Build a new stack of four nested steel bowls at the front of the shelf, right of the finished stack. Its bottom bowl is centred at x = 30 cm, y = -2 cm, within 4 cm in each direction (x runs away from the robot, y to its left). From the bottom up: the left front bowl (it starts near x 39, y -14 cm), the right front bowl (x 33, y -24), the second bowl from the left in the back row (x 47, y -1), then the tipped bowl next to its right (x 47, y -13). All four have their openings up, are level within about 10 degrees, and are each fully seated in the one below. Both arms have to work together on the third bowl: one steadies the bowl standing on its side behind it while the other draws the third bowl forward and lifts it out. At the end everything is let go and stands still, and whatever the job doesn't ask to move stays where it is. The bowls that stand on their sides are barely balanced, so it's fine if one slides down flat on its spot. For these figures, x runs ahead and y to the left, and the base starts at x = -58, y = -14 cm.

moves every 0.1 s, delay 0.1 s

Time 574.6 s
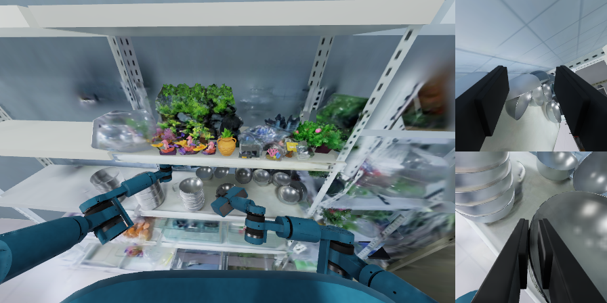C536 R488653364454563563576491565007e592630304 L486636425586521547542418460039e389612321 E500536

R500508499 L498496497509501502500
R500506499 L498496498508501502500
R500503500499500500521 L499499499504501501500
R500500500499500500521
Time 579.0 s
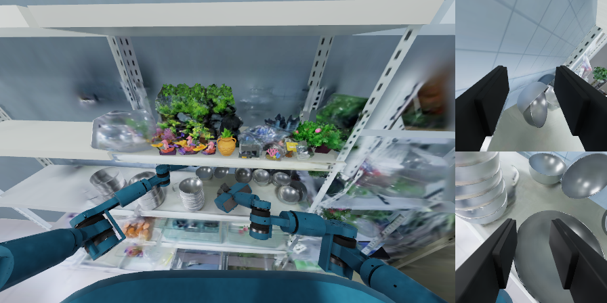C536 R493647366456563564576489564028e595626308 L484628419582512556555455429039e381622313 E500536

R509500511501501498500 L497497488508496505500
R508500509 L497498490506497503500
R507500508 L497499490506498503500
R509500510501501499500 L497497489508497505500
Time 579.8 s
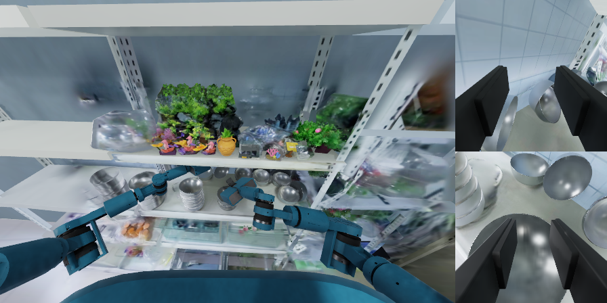C536 R500647374460563566577485561028e599625309 L481625410574509566566479428039e371625307 E500536

R510500511501501499500 L495498487507497504500
R507500508 L496499490505498503500
R508500509501501499500 L496499490504499503500
R509500510502501498500 L494498489505498503500
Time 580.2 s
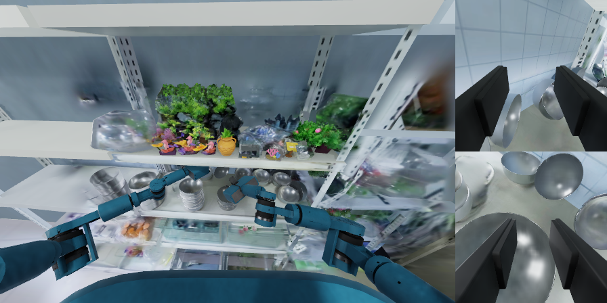C536 R503647378461563568578483560028e602625309 L479625405572507570570488429039e366625305 E500536

R510500511 L494498488505498503500
R507499508 L495499491503498502500
R508499509501501499500e500503497 L495500490502499502505
R509500510e500504496 L494499489503499502505e493504491
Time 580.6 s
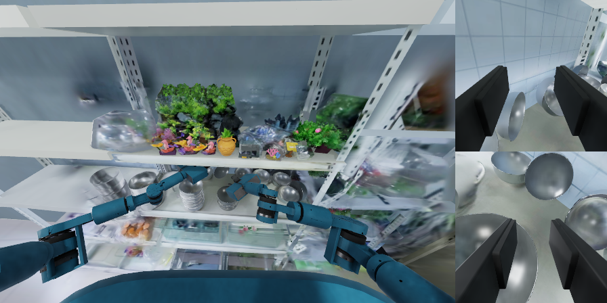C536 R507646383463562569578480559028e603624309 L477624401569505572572495431042e362624303 E500536

R509501509501501499500 L493499489503499502500e494507489
R508500508 L494500490
R507500508501501499500 L494500491500500501500
R508500510 L493500489
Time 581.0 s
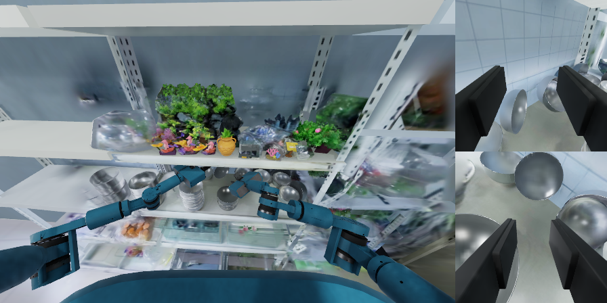C536 R510647386465562570579479558028e604625309 L474624396569505573573498431044e358625300 E500536

R508501510501501499500 L492500489500500501500e493505489
R508500509 L493501490e495508488
R507501508500501499500 L493501490499500501507
R507502509501501498500e498503497 L492501490499500501507
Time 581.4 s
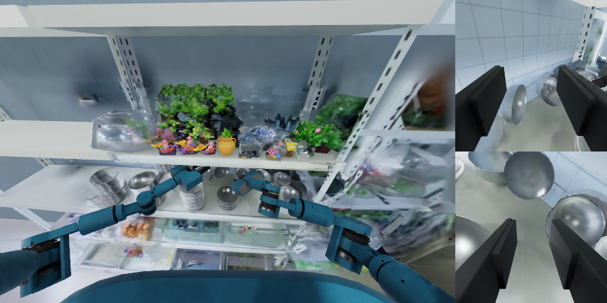C536 R513648390467561572579477557028e606624309 L471624392569506572573498431048e355625297 E500536

R507503509e498504496 L491500489e492504488
R505503508 L492500489e493507487
R506504508501501499500 L492501489499500500500
R506504508 L491500489
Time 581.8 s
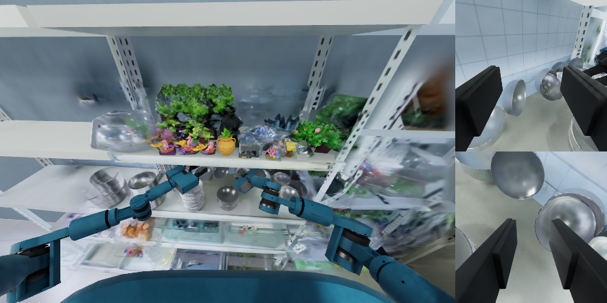C536 R516648394468561573579475556028e606625309 L468624388569507572573499431050e351625294 E500536

R506505508 L491500489500501501500
R506504509501501499500 L492501490
R505505509501501499493 L491500490499500501507e494504488
R504506508500501499493 L491500489499500501507e493505487
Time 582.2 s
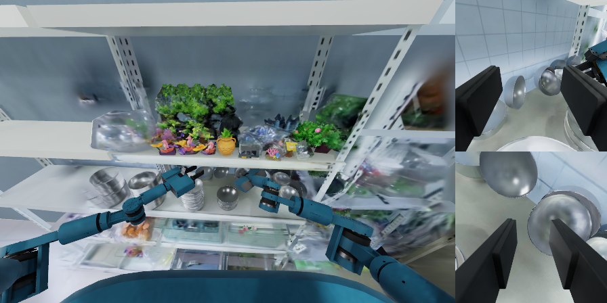C536 R518650397469560574580474555026e607625309 L464624383569508572572499431053e347624290 E500536

R505506508 L492501488
R505506508501500499500 L492501489
R504507507501501499494 L492501490499500501500
R504509507501501499494 L492500489
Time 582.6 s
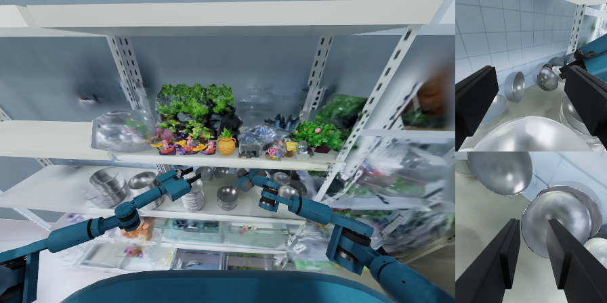C536 R520653401471560575580472554021e607625309 L461624378569509572572499431057e343625285 E500536

R503509508 L492500488
R503509508 L491501489499500501500
R504508508500501499495 L491501490499500501507
R504508508501501499495 L491500489499501501507e493502486
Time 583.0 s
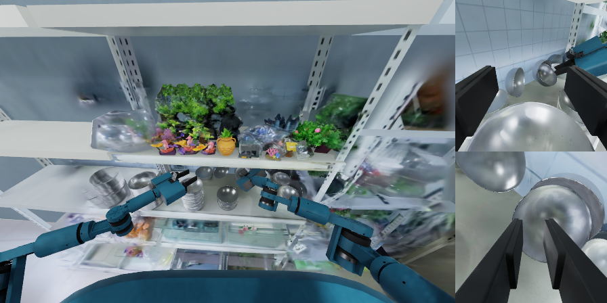C536 R522657404472560575580471553016e607625308 L457624374569510571572499431060e339623282 E500536

R503509507 L492501489e494503485
R503509507 L493500490
R502505504 L495501494
R502504504500501499500 L495500494
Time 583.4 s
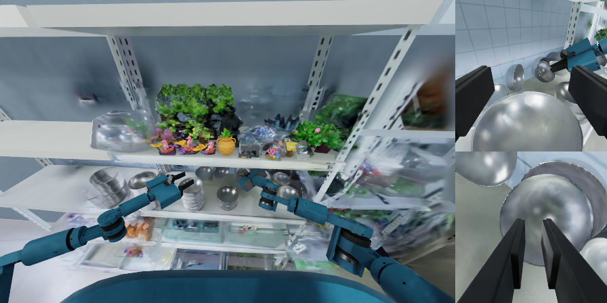C536 R524660407473559576580470552014e607626308 L454624369569512571572499430064e336623277 E500536

R502506505 L495500492
R501506505 L494501493
R502505505 L495500494499500501500
R502504504501500499500 L495500494e493494497
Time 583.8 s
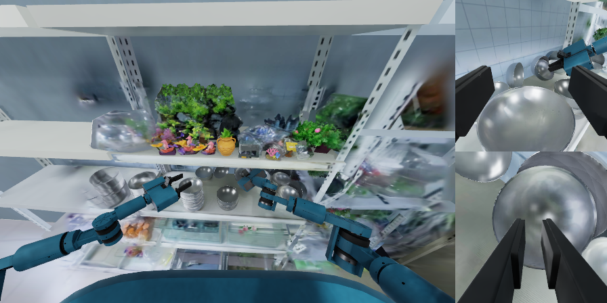C536 R525663410474559576580469551013e606626308 L452625366570512571571499430064e334623274 E500536

R501504503e496504497 L496500494
R501504503 L497500496
R501503503500501500493 L497500496500500500507
R501503503500501500493 L497500496500500500507
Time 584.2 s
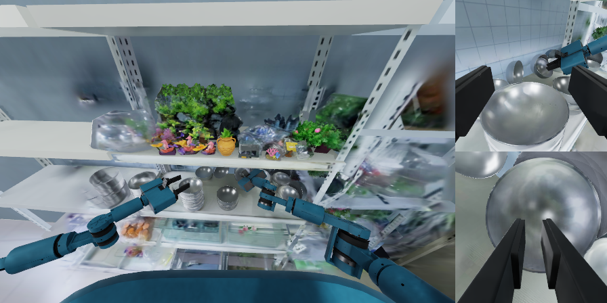C536 R525665411475559577580467550008e605627307 L450625364569513571572499430069e332621273 E500536

R501503502 L497500496
R501503502 L497500497
R501502502 L497500497
R501502502 L498500497e494488504
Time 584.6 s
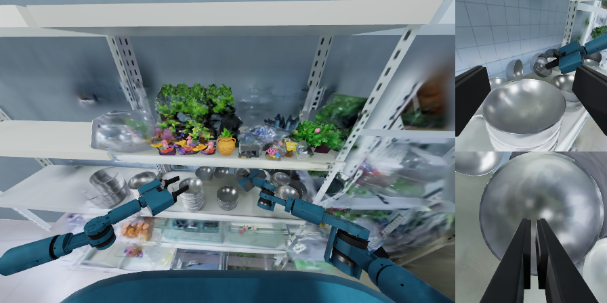C536 R526666412475559577580468550004e604627307 L449625363570513571571499430071e330620272 E500536

R500502502 L498500498
R500501502 L498500498
R501501502501500499500 L498499498
R501501501 L498499498499500501500e496491504
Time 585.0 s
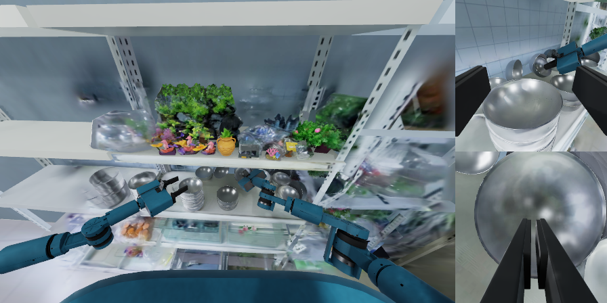C536 R526666413476558577580467550004e604627307 L448625361570513571571499430071e328617273 E500536

R501502501 L499500498e496490505
L499499499
R500501501 L498500499
R500501501 L498499498
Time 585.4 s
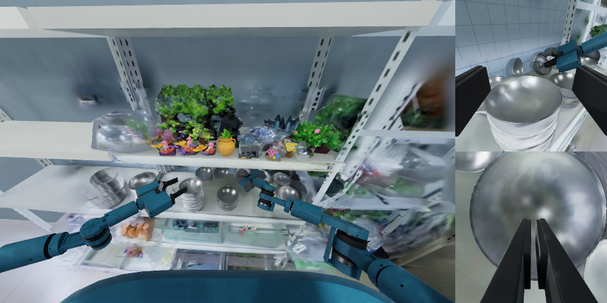C536 R526668413476558578580467550004e604627307 L448626361569514571571499430071e327615273 E500536

R501501501 L499500498e495492505
R501501502 L499500498
R500502502 L498499498
R500502501 L498499498
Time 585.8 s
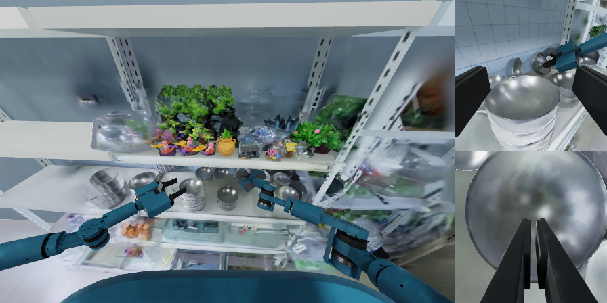C536 R526669414476558578580467550004e603627307 L447625360570514570571499430071e326613274 E500536

hold
hold
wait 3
R501500501
R500501501
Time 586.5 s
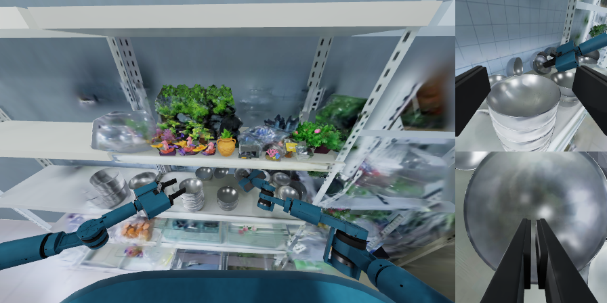C536 R526669414476558578580467550004e603627307 L447626359569514571571499430071e325612274 E500536

R500502501
hold
R500501501
R500502501
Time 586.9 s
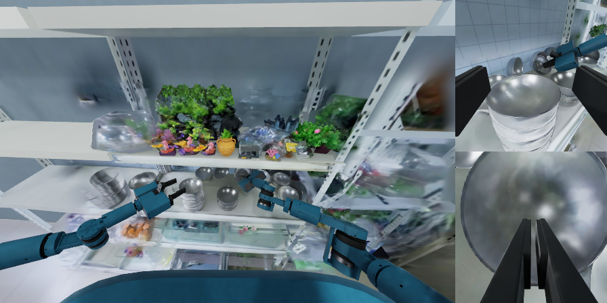C536 R526670415476558578580467550004e603627307 L447626359569514571571499430071e325612274 E500536

R500502501500501500500
hold
R500501501
R500502501
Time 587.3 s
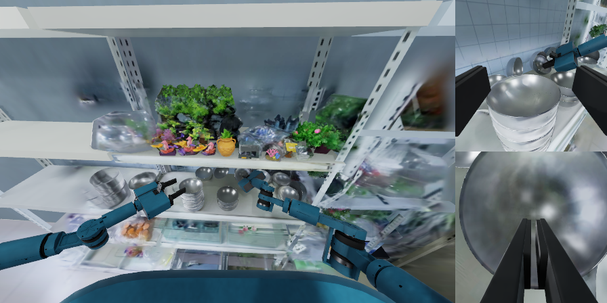C536 R526671415476558578580467549004e602627307 L447626359569514571571499430071e325612274 E500536

R500502501
R500502501
hold
R500501501
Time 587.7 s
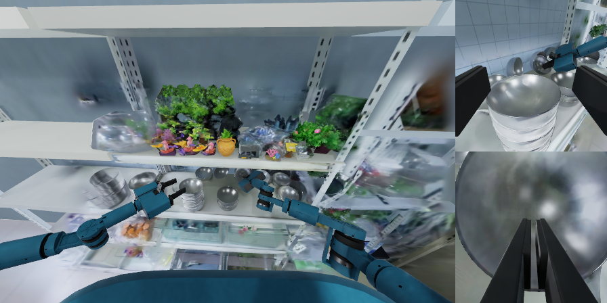C536 R526671415477558578580467549004e602627307 L447626359569514571571499430071e325612274 E500536

R500502501
R500502501
R500502501
R500502501
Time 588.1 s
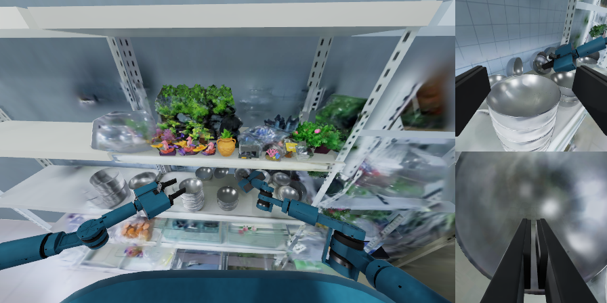C536 R526672416477558578580467549004e601628307 L447626359569514571571499430071e325612274 E500536

R500502501
R500502501
hold
R500501500
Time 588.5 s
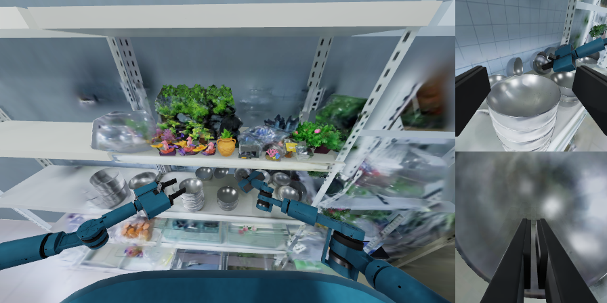C536 R526673416477558578580467549004e601628306 L447626359569514571571499430071e325612274 E500536

R500502500
R500502501
R500502501
R500502501
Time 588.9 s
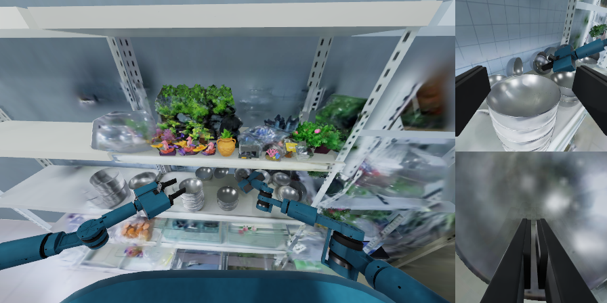C536 R526674416477558578580467549004e600628306 L447626359569514571571499430071e325612274 E500536

R500502500
R500502500
R500502500
R500502500
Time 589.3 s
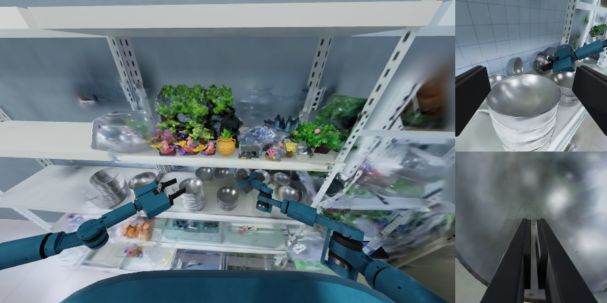C536 R526675416477558578580467549004e600628306 L447626359569514571571499430071e325612274 E500536

R500502501
R500502501
hold
R500501500
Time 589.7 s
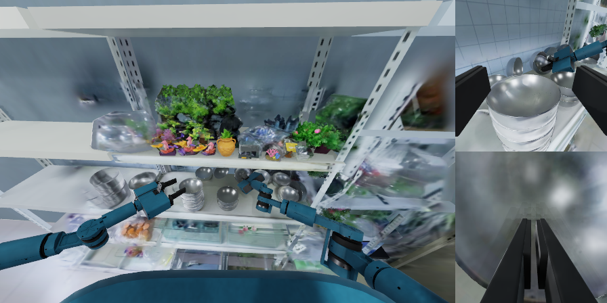C536 R526676417476558578580467549004e600628306 L447626359569514571571499430071e325612274 E500536

R500502500
R500500500
R500500500
R500500500
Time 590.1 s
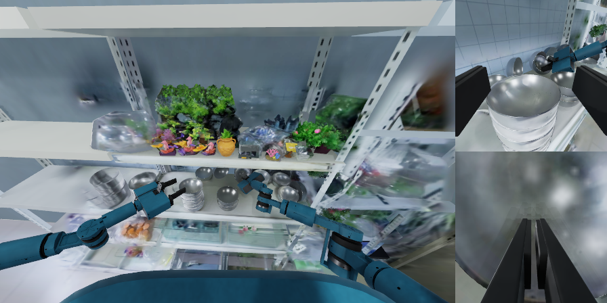C536 R526676417476558578580466549003e599628306 L447626359569514571571499430071e325612274 E500536

R500498500
R501497500
hold
hold
hold
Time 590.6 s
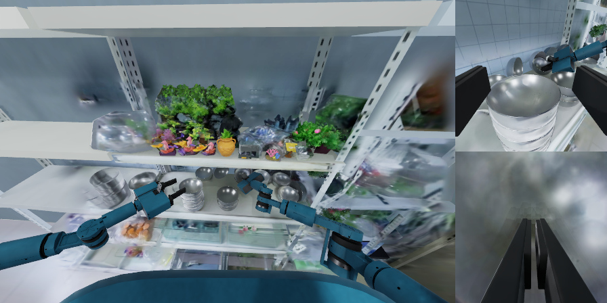C536 R525676417476558578580467549003e599628306 L447626359569514571571499430071e325612274 E500536

hold
hold
R499501499
R499502497
R500501493500498500500
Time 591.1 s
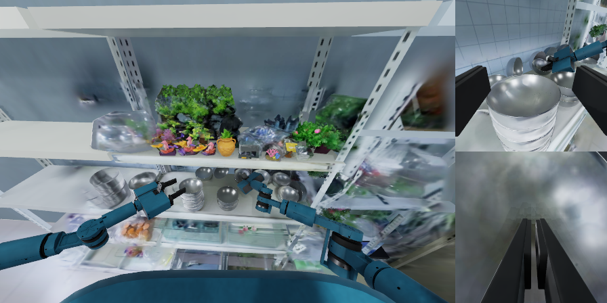C536 R525676416476558578580467549003e600628306 L447626359569514571571499430071e325612274 E500536

R500500491500496500500
R500500490500496500500
R500500489500496500500
R500500489500496500500
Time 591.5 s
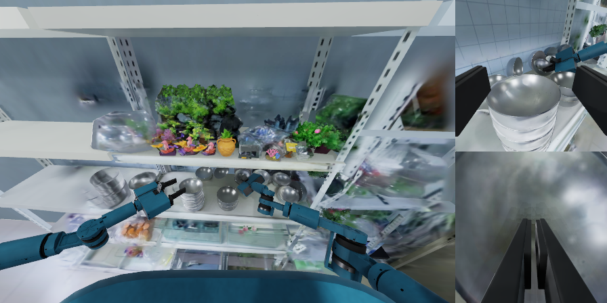C536 R524676412472558577578467554003e603630305 L447626359569514571571499430071e325612274 E500536

R500500490500496500500
R499495492500494500500
R500491494501493501500
R501489495501493501500
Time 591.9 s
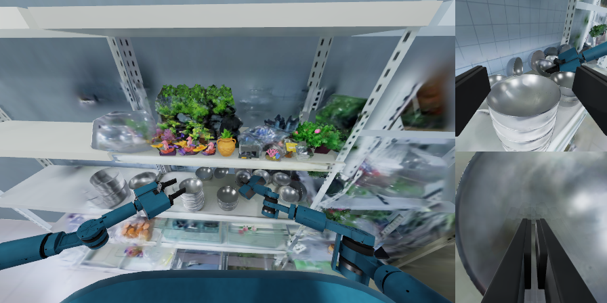C536 R523675407464557574572467561003e610629304 L447626359569514571571499430071e325612274 E500536

R501488496500493501500
R500485496501492502500e523480512
R500484496501491501500e525476513
R500485496502490500507
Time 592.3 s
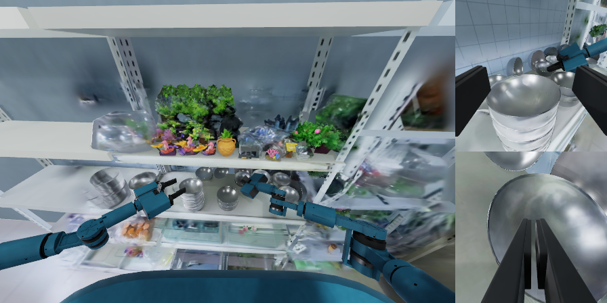C536 R523670405454556569564468569003e618623307 L447626359569514571571499430071e325612274 E500536

R497484496502490502507
R496484494501489502509e520471514
R494484492501487502507e520464517
R498491496501492500514
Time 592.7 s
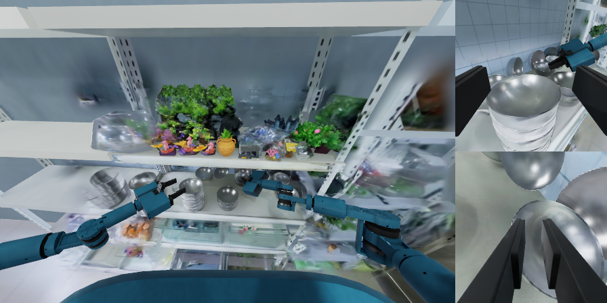C536 R520664402442553562554468578015e625615311 L447626359569514571571499430071e325612274 E500536

R500497499501497500511
R498498498501498501500
R499500498500498500500e503490505
R498500498e502487506
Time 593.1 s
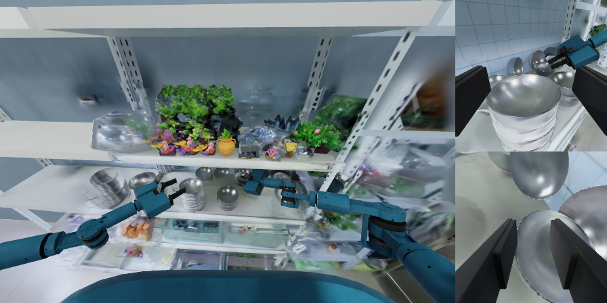C536 R519662401438552558549468581027e628610313 L447626359569514571571499430071e325612274 E500536

R499500498501498500500
R498499498
R499500499500498500500
R499500498
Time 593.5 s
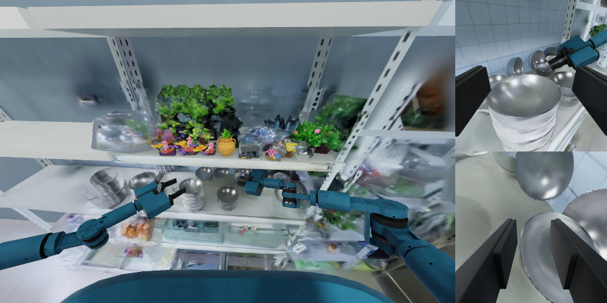C536 R518662399436552556546468583027e629607315 L447626359569514571571499430071e325612274 E500536

R499499499500499500500
R498499498500498500500
R499499498
R499499499500498500500
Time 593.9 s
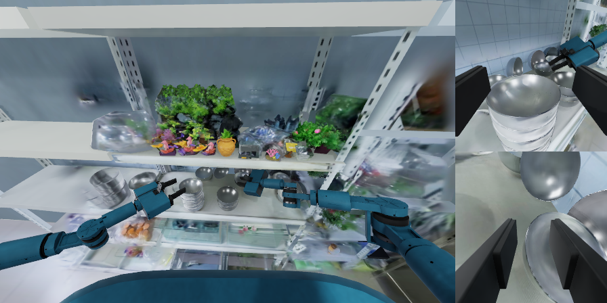C536 R518662399435552555545468583027e629606315 L447626359569514571571499430071e325612274 E500536

R498499498
R499499499501499500500
hold
Re500495502
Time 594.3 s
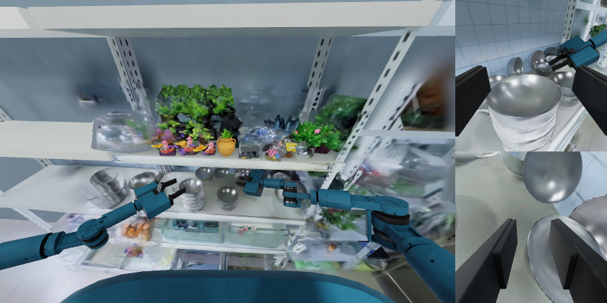C536 R517662398433551554543468584027e629605316 L447626359569514571571499430071e325612274 E500536

Re500495502
hold
hold
hold
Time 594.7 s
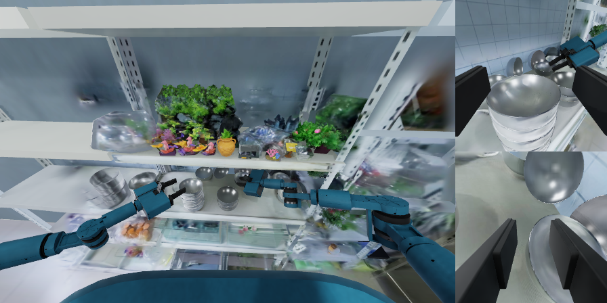C536 R517662398433551554543467584027e629605316 L447626359569514571571499430071e325612274 E500536

hold
hold
hold
hold
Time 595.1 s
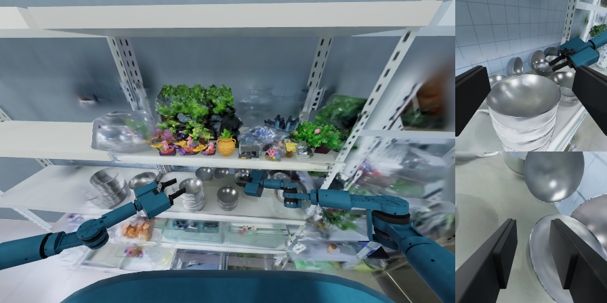C536 R517662398433551554543468584027e629605316 L447626359569514571571499430071e325612274 E500536

R499504503494505503500
R498507506489510506500
R497508507490510506500
R495509506490509506500
